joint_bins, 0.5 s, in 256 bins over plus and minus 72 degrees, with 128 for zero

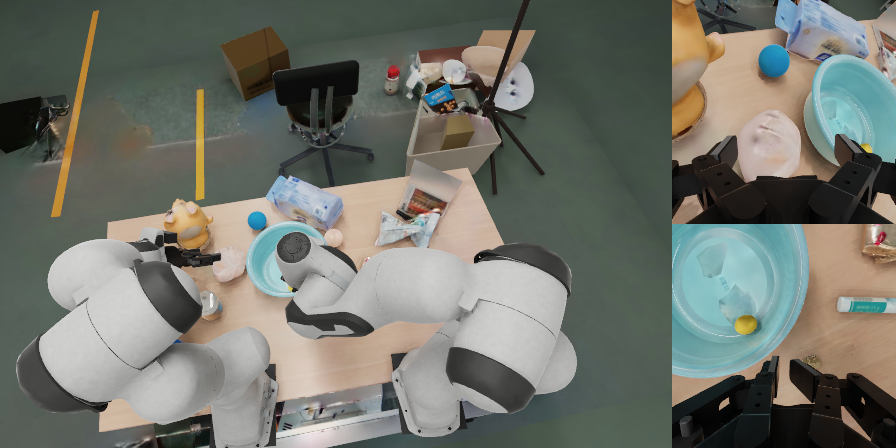R joints 38 -14 18 -160 1 148 32, 227 57 143, 7 -1 -100, -38 -92 -1, 14. L joints 24 -11 10 -162 -62 130 58, 352 337 146, 40 -57 -72, -41 -81 42, 85. Camera -123 -5 1179, 46 -3 -89, -7 -100 -1

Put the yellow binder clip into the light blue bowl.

136 126 127 117 133 135 113 133 128 128 128 128 128 128 128 255
